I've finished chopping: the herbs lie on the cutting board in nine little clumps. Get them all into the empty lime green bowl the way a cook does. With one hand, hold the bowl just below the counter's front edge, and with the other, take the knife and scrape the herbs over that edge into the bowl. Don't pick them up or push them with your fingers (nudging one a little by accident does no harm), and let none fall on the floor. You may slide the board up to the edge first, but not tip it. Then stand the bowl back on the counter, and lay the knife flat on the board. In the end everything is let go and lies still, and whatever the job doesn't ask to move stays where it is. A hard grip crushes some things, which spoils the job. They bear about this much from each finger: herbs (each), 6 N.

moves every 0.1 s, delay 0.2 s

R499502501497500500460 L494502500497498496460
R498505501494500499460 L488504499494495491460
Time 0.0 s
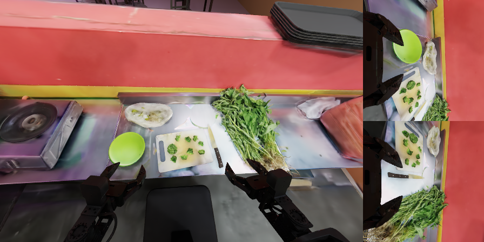C560 R571635276489559580599497516095e587562147 L455635274510557581599499488095e448565142

R495504507490500499460e519519520 L475503502490491486460e491513512
R492507508486500498463e522531532 L468504502487488482460e487522520
R491504514485499497479 L462502505487488483476
R490504516485499498488 L461503506487487482486
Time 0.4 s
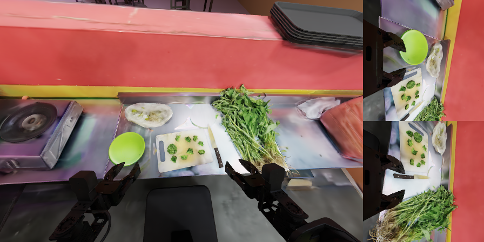C560 R570641273491573567599498515051e588569154 L450639272516567572597476501050e447571147

R490502520485500499500e484554566 L459504507487486482495e491539547
R491504520485501498500 L458503507487486481500e486538556
R493504522486501498500 L458505505486486481500
R497508517484501497500e534516582 L459503508487485481500
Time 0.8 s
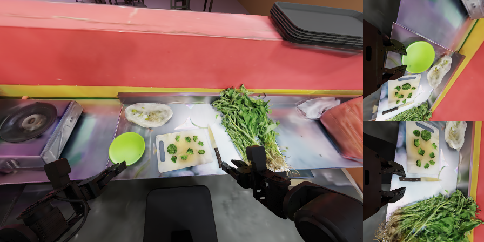C560 R565647275493589544599500516039e590585176 L436642271527578557582451529037e441584165

R501510511481501497500e532510578 L464503510488487481500e452499531
R504508511480501497500e535503577 L465508502486488481500e440483513
R506504511483501497500e535497566 L474509498488491486500
R510503510486501496500e533493554 L485510494491495492500
